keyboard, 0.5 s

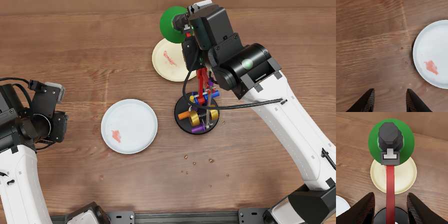R 58 600 379, -21 71 67, 95 0 30, 32. L -291 704 225, 7 87 48, 98 4 -20, 31. Camera 917, -1 95 32, 100 1 0

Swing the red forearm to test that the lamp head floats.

R> d7 r5 s3
